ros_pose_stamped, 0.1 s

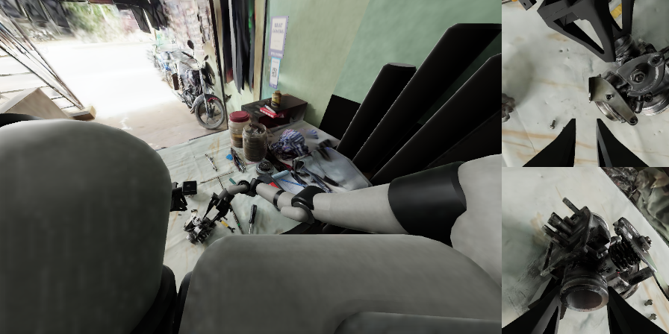R 314 226 56, -65 62 -45, 34 76 55, 35. L 323 304 135, 14 -29 -95, -97 -23 -7, 16. Base. Camera 63 58 617, 70 -1 -72, 0 -100 1
right_pose: {position: {x: 0.3140, y: 0.2259, z: 0.0564}, orientation: {x: -0.039, y: -0.852, z: -0.343, w: 0.395}}
right_gripper: {position: 0.0355}
left_pose: {position: {x: 0.3233, y: 0.3043, z: 0.1352}, orientation: {x: 0.771, y: -0.616, z: 0.146, w: 0.072}}
left_gripper: {position: 0.0158}
base: {forward: 0.0000, left: 0.0000, turn_left: 0.000}

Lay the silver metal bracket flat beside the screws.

right_pose: {position: {x: 0.3140, y: 0.2260, z: 0.0564}, orientation: {x: -0.040, y: -0.852, z: -0.343, w: 0.395}}
right_gripper: {position: 0.0266}
left_pose: {position: {x: 0.3231, y: 0.2977, z: 0.1331}, orientation: {x: 0.772, y: -0.614, z: 0.146, w: 0.071}}
left_gripper: {position: 0.0165}
